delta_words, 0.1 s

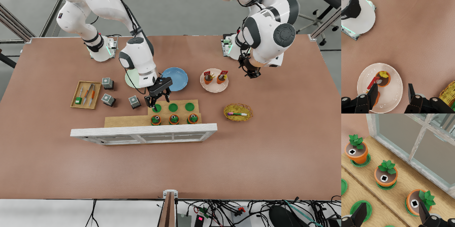R -60 748 308, 26 83 -50, -74 -16 -65, 85. L 393 693 495, 11 95 29, 53 19 -83, 54. Camera 935, -2 94 33, 100 2 0

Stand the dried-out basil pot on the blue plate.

R right 25 down 9 near 21 tipaway 2 cw 6 tipright 4 close 1 L right 0 open 1
